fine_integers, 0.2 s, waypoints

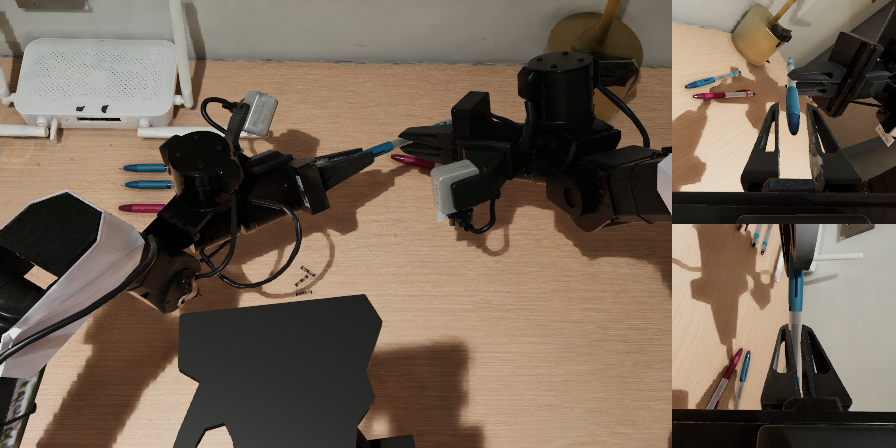R 413 -146 160, 47 76 -45, 57 13 81, 8. L 398 -85 162, 36 -93 -8, -61 -30 74, 22. Camera -11 7 851, 44 -8 -90, -13 -99 3
41320,-14551,16024,12343,23048,16096,811,39845,-8536,16232,16915,-3170,8329,2157

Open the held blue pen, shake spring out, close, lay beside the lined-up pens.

41312,-14554,16004,12353,23053,16090,0,40020,-9195,16027,16921,-3176,8314,0
